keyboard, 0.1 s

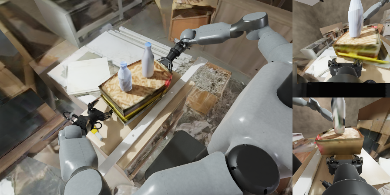R 65 776 692, -64 46 -62, -69 1 72, 89. L -222 760 463, 26 45 86, 90 22 -39, 89. Camera 802, 0 83 55, 100 0 0

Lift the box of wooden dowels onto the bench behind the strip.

R> a4 f1 w2 q1 L> a1 f1 s2 q1
